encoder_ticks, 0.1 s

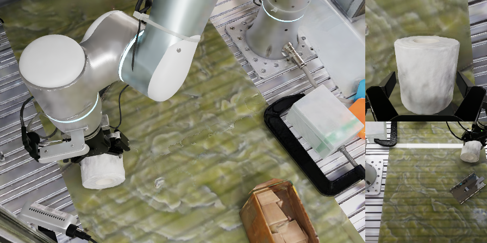R joints 17 -35 7 99 -4 42 -50, 628 156 82, 0 0 -100, 96 -27 0, 93. Camera 629 540 990, -23 -38 -90, -88 47 3
2239,1652,2133,3175,1997,2532,1482,93

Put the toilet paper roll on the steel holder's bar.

2241,1646,2129,3178,1994,2538,1485,93
